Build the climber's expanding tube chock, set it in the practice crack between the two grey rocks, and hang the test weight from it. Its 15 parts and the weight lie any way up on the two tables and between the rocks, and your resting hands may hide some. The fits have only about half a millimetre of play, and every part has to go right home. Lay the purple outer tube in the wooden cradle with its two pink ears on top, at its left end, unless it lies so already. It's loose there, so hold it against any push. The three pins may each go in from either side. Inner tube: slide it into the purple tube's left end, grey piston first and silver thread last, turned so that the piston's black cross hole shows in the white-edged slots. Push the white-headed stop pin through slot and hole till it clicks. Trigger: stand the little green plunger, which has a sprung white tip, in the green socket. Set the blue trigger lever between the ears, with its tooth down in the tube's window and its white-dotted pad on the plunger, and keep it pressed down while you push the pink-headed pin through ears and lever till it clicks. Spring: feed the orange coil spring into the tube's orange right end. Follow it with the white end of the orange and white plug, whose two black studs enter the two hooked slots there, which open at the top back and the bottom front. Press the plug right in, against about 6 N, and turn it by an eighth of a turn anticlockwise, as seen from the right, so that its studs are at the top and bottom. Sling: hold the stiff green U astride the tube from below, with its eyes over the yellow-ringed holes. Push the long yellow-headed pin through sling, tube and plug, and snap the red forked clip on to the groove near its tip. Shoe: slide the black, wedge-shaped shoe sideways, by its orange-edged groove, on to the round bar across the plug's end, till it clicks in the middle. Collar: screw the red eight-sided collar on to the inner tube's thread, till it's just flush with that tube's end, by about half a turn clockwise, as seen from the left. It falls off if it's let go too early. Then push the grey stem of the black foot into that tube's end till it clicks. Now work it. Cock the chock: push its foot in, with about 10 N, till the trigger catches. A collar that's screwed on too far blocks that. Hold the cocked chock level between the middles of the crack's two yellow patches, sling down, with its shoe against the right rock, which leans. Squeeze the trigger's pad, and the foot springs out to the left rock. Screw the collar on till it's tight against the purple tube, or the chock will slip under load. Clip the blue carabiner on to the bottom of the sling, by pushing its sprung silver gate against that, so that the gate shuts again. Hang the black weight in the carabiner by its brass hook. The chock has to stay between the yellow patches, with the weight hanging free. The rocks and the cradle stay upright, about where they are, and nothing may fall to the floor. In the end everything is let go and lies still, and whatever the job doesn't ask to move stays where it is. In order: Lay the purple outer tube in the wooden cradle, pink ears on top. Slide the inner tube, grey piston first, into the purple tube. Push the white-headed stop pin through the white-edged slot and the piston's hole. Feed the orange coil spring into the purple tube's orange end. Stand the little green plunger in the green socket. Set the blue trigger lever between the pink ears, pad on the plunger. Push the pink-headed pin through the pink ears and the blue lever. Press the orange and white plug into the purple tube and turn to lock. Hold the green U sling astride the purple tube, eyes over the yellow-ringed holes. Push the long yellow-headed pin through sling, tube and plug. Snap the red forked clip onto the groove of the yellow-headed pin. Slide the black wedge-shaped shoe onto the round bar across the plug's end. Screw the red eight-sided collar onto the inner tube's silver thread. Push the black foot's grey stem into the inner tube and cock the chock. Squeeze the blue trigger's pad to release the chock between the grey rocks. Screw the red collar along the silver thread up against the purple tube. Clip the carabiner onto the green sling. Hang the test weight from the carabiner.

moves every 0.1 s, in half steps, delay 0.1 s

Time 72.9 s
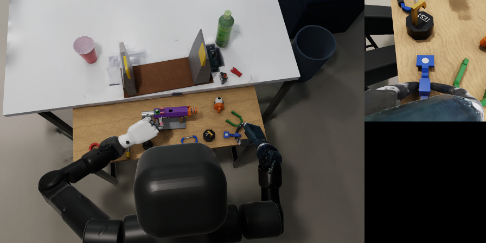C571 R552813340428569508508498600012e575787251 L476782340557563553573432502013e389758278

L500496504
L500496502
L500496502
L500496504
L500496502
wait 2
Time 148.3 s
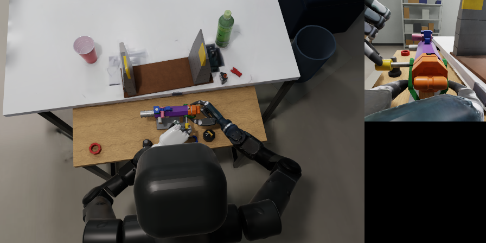C571 R505793358400502496496499600053e588769291 L501788341541554574577437504015e418784268

L495498506
L497500506
L498500504
hold
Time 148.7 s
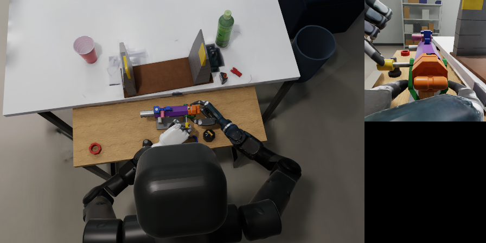C571 R505793358400501496496499600053e588769291 L501788342540554574577436504015e418784268

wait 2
L499498506
L499496510
L499496514
L499498516
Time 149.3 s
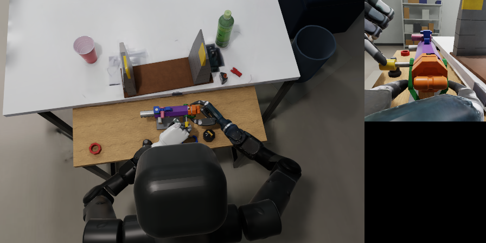C571 R505793358400501496496499600053e588769291 L501788343540554574577436504015e419784269

L499498512
L497498510
L497500506
L497498506
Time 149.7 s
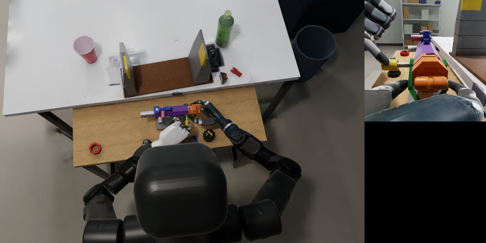C571 R505793359400501496496498600053e588769291 L501788344541553574577436503015e419783270

L497498506
L497500506
L497500506
L498500504
L496500504
L498500504
L498498504
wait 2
L499500510
L499500516
L496500520
L503500510
